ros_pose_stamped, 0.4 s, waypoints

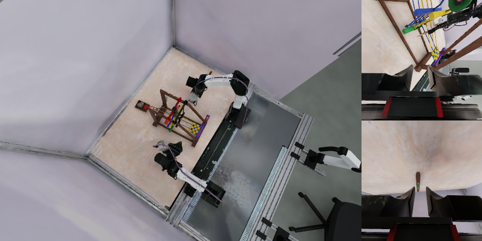R 337 -318 63, 12 -21 -97, 99 9 10, 31. L 235 162 142, 38 -81 -44, -36 -57 74, 42. Camera 128 300 1298, 15 -24 -96, -84 -54 1
right_pose: {position: {x: 0.3367, y: -0.3179, z: 0.0630}, orientation: {x: 0.675, y: 0.728, z: -0.037, w: 0.118}}
right_gripper: {position: 0.0311}
left_pose: {position: {x: 0.2346, y: 0.1618, z: 0.1416}, orientation: {x: 0.845, y: -0.069, z: 0.264, w: 0.461}}
left_gripper: {position: 0.0419}

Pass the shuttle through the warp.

right_pose: {position: {x: 0.3313, y: -0.3260, z: 0.0556}, orientation: {x: 0.682, y: 0.719, z: -0.094, w: 0.094}}
right_gripper: {position: 0.0325}
left_pose: {position: {x: 0.2398, y: 0.1641, z: 0.1504}, orientation: {x: 0.844, y: -0.062, z: 0.271, w: 0.459}}
left_gripper: {position: 0.0420}
